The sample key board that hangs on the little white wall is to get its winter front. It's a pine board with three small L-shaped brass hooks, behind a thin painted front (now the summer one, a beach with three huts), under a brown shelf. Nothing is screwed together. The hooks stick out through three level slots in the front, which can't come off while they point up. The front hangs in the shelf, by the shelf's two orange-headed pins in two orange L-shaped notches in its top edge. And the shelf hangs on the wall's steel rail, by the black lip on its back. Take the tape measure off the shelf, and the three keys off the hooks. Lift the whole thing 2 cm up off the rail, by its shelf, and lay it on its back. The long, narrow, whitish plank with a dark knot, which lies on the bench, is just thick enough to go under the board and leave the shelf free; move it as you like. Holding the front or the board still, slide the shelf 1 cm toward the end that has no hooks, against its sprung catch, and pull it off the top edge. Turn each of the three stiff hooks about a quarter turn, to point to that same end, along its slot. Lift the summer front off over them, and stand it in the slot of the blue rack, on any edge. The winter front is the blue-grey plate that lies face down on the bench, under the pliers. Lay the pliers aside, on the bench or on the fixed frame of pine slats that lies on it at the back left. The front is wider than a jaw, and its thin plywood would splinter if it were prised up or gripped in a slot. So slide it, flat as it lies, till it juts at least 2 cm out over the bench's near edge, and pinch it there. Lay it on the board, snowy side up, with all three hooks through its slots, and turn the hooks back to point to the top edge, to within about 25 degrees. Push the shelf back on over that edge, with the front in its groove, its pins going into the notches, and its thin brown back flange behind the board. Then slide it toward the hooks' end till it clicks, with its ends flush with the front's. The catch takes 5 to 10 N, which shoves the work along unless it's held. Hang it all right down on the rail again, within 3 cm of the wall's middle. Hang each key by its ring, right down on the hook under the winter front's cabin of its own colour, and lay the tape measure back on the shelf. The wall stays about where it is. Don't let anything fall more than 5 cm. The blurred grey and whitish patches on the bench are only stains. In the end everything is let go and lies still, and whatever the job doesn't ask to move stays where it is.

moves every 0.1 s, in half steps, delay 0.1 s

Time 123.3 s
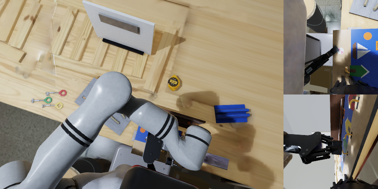C577 R502692234459498591501600502005e540642149 L524687234495599486525515596015e483595271

L489500506
L489500506
L489500506
L489500504
L494500503
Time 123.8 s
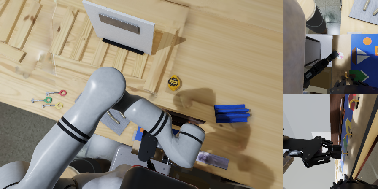C577 R502692234459498591501600502005e540642149 L520687235496599486525515596015e480595273

L500500502499544494500
L502500502498588488500
L502500500495598487500
L500500498495598487500
L500502498495598487500
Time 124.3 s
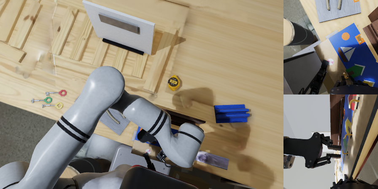C577 R502692234459498591501600502005e540642149 L520687235495599487577512563015e480596273

L500500498495600487500e498524500
L502500498495600487500e496526499
L500502498495598487500
L500502498497554493500
L500500498500510498500
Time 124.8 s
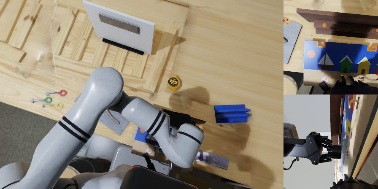C577 R502692234459498591501600502005e540642149 L520687235496599487598501479015e479599273

hold
hold
hold
hold
L502506500
L502512498
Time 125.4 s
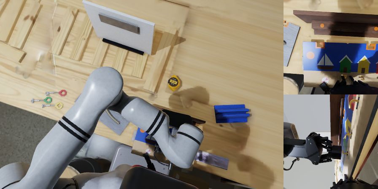C577 R502692234459498591501600502005e540642149 L520687235496599487597501477015e479599273

L500514498
L500514498
L500514498
L499514496
L499510496
